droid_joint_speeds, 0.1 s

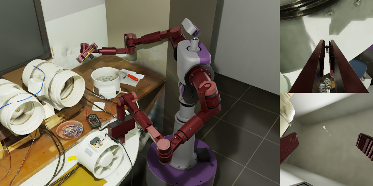R joints -23 69 52 -35 -14 -98 -47, 649 -187 396, -20 82 53, -75 -48 46, 92. L joints 19 56 -18 -101 -76 100 -5, 471 297 22, -1 0 -100, -86 -52 0, 5. Camera 503 1560 1235, -9 -82 -56, -99 11 0

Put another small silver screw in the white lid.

[0.00, 0.00, 0.00, 0.00, 0.00, 0.00, 0.00, 0.00, 0.00, 0.01, 0.01, 0.03, 0.00, 0.00, 0.01, 0.96]
